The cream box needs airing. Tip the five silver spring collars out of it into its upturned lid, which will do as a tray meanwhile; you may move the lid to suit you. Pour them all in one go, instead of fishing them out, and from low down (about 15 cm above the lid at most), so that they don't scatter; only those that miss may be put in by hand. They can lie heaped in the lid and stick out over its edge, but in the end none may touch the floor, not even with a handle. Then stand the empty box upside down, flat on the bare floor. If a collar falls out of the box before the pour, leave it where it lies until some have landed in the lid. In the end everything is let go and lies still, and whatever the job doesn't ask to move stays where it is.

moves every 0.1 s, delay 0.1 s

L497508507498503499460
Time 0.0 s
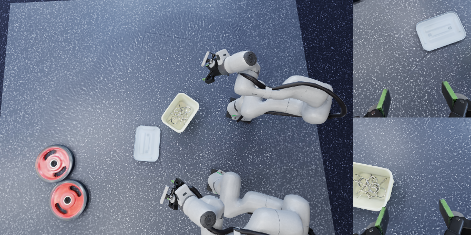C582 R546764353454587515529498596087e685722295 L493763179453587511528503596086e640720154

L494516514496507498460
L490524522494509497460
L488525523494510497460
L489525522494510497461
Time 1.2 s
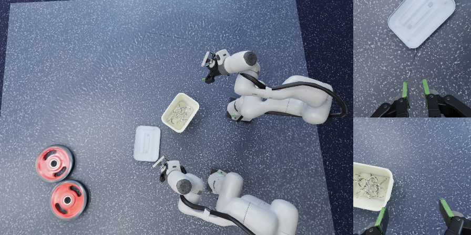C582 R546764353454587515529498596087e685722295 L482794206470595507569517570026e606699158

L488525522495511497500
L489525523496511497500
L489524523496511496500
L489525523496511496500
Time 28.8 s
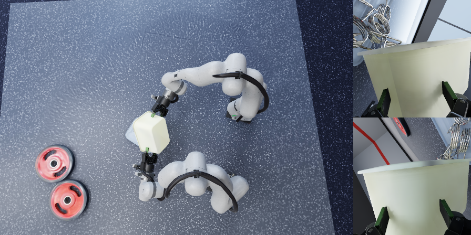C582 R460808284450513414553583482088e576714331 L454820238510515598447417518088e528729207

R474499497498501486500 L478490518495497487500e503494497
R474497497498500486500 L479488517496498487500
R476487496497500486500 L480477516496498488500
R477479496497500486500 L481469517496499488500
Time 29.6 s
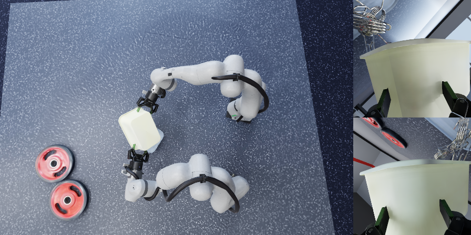C582 R442789290452526416577559474088e576714328 L439797243510528596423441525088e534720202

R490459491498499490500 L492450513496499491500
R491458491498499490500 L492449514496500491500
R497476490499499494500 L496470513498500494500
R501493488500498498500 L500489511
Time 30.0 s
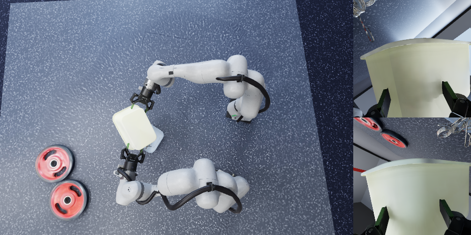C582 R438774292453530417582551472088e577712327 L436781244511532594418450527088e537715198

R503506486 L503502510
R502502487 L501498511
R502498488 L500495511
R502500487 L501496511
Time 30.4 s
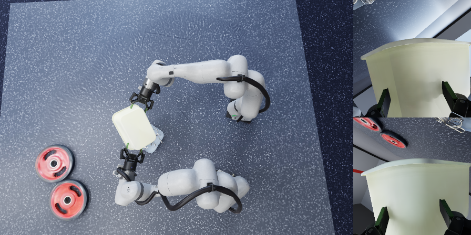C582 R438776291454530417582550473088e578712327 L436783244511532594418450527088e537715198

R502500487 L501496511
R502500487 L501496511
R502500487 L501496511
R512504490499498496500 L511499513500500497500
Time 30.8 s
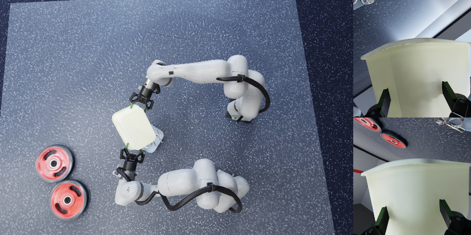C582 R438776291454530417582550473088e578711327 L436783244511532594418450527088e538714198

R521507493499498493500 L521501516499500494500
R532509496498499491500 L532503519497499492500
R536509497498499490500 L535503519496499491500
R534510495498499490500 L533504518496499492500
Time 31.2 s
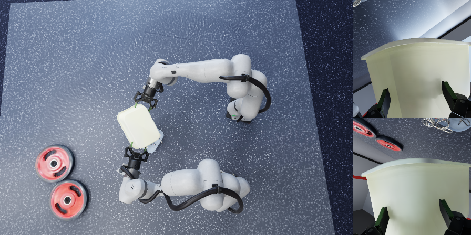C582 R448780295457534417587540471088e583708326 L447785247514536592413460528088e544710197

R533509496498498490500 L533503518497499492500
R534510496498498489500 L534504518496499491500e523482482
R534510496498498490500 L533503518496499491500e522483478
R534509496499499490500 L532502518496499492500
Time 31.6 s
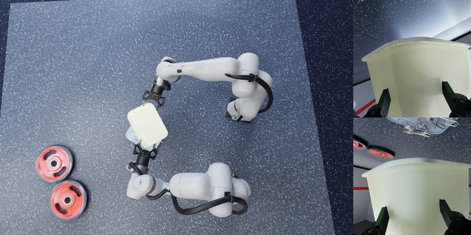C582 R462785299462539416592525470088e590704326 L462789250517541590408475529088e554703190

R535509496498499490500 L533503518496499491500
R534509496498498490500 L532504518497499492500
R534508496498498492500 L532503518497499492500
R534508495498498492500 L532504517497499493500
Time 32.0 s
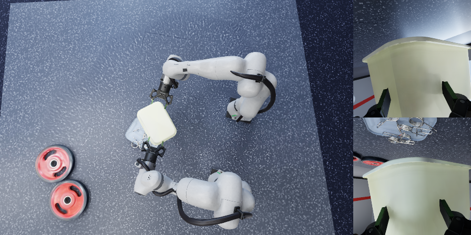C582 R473789302466543416594514469088e595701325 L473792253521543588406486530088e560699181

R535508496498498492500 L533503518497499493500
R535507496498498494500 L533504518498499494500
R535508496498498495500 L532505517498499495500
R536507496498498495500 L533505518499499496500
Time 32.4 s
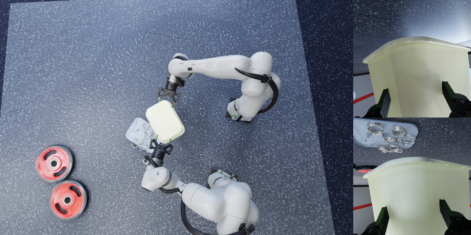C582 R486794306470545416595506469088e600699324 L486795257524546585405495530088e564696170

R535506497498497497500 L533504518500499497500
R535507496499497498500 L532505518
R536508496498498498500 L533506518500499499500
R535512496 L532510517
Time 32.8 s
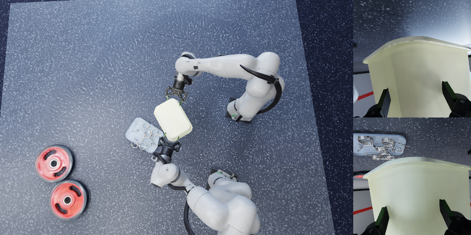C582 R500798310472547416595502469088e606697323 L500799261526546585405498530088e566696161

R532515495498498500500 L529513516e504499502
R528517494 L525515516e503498510
R523522494 L519520515
R518527492 L515525514
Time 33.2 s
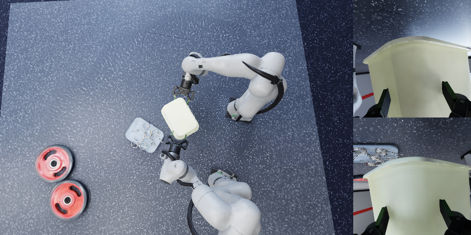C582 R511806313471546416595502469088e607697324 L511807264525546585405498530088e567696162

R514527491498497499500 L511525512
R509528490498498500500 L506525511
R505529489 L502526510
R504529489 L500526509
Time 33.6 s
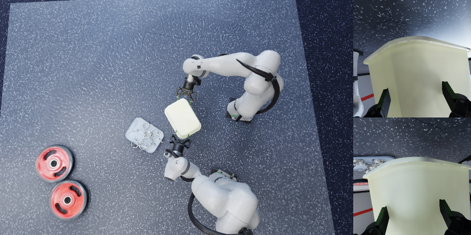C582 R515821313472546416595502469088e601700328 L515822264525547585404498529088e565697178

R502529490 L498526511
R501528490 L497525510
R501527489 L497524509
R500524489 L497521509
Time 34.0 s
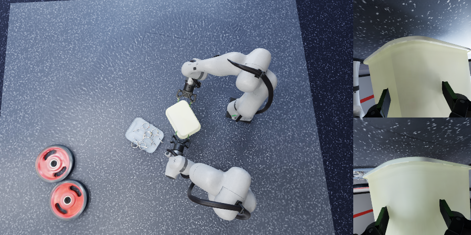C582 R515833313472546416595502469088e593704332 L515834264525547585404498530088e562702196

R500518490 L496514510
R501516490 L497513509
R501514490 L497511509
R501510490 L497507509
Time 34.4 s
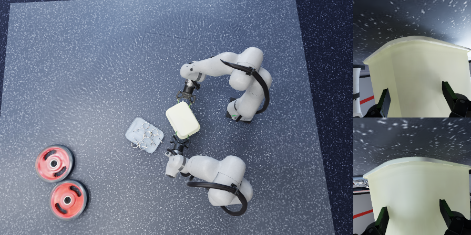C582 R515839313472546416595502469088e588707335 L515841264525547585404498529088e560707205

R501507490 L497505509e494506506
R501505490 L497503509
R501505490 L497502509
R501506490 L497503508
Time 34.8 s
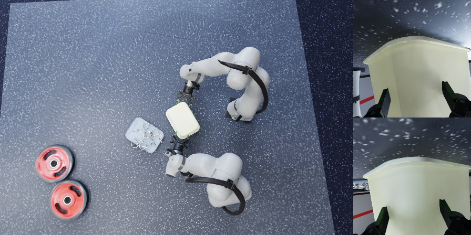C582 R515842313472546416595502469088e586708337 L515843264525547585404498529088e558709207

R502505490 L498503509
R501504490 L497502509
R501503490 L497501509
R501502490 L497499508
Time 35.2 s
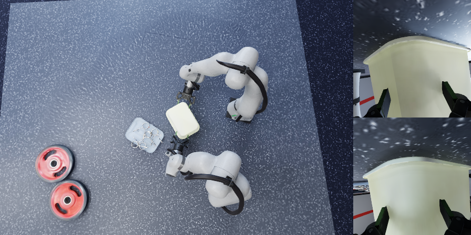C582 R515844313472546416595502469088e585710337 L515845264525547585404498529088e558710209

R501501490 L497498508
R501499490 L497497508
R502498490 L498497508
R502498490 L498497508
R502499490 L498497508
R502499490 L498497508
R502498490 L498497508
R502498496 L497497502
R502499501 L497497496
R505498509 L495496489
